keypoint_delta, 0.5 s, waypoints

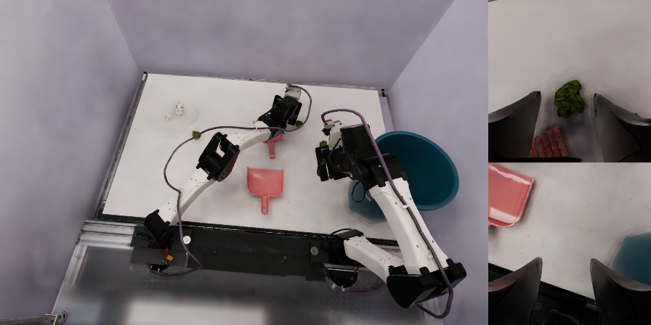R 269 740 359, -16 82 55, 96 0 28, 50. L 191 912 723, 31 41 86, 94 2 -35, 58. Camera 947, 1 89 46, 100 -1 0

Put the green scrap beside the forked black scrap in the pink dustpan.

R500499500495499500504499502 L502517501498492505506494501
